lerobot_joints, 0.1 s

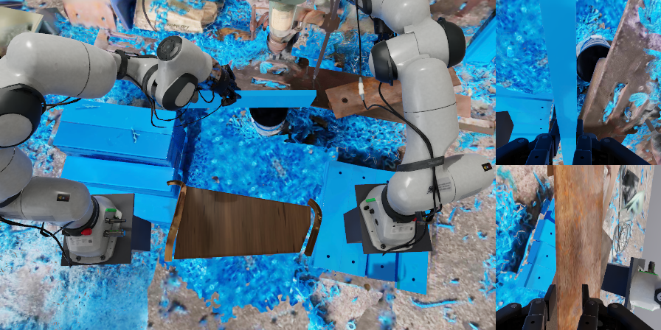R joints 14 62 -24 -65 5 72 68, 520 -566 53, -78 -19 -60, -58 -14 80, 34. L joints -6 14 -46 -135 -7 169 -130, 366 -1 158, 12 -43 -89, 99 -1 14, 22. Camera -175 -17 1163, 28 -1 -96, -4 -100 0
{"right_j1.pos": 14.2, "right_j2.pos": 61.5, "right_j3.pos": -24.2, "right_j4.pos": -64.8, "right_j5.pos": 5.0, "right_j6.pos": 72.4, "right_j7.pos": 67.5, "right_grip.pos": 38, "left_j1.pos": -6.3, "left_j2.pos": 14.4, "left_j3.pos": -45.9, "left_j4.pos": -134.6, "left_j5.pos": -7.4, "left_j6.pos": 169.3, "left_j7.pos": -130.2, "left_grip.pos": 24}

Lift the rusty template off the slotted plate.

{"right_j1.pos": 13.7, "right_j2.pos": 63.3, "right_j3.pos": -24.1, "right_j4.pos": -64.3, "right_j5.pos": 5.1, "right_j6.pos": 73.7, "right_j7.pos": 67.2, "right_grip.pos": 38, "left_j1.pos": -6.3, "left_j2.pos": 14.4, "left_j3.pos": -45.9, "left_j4.pos": -134.6, "left_j5.pos": -7.4, "left_j6.pos": 169.3, "left_j7.pos": -130.2, "left_grip.pos": 1}
